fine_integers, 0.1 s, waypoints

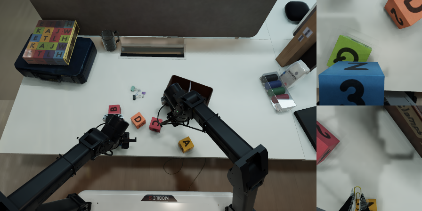R 357 -68 106, 14 9 -99, 47 -88 -1, 6. L 265 176 110, 32 2 -95, 3 -100 -1, 43. Camera 55 -1 895, 42 2 -91, 3 -100 0
35713,-6790,10557,-29906,-7467,-2377,567,26461,17573,11007,-30814,-385,-5061,4283

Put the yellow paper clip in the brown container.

38527,-9192,11947,-29842,-8148,-2739,0,26916,14240,10792,-30751,-615,-5192,3906
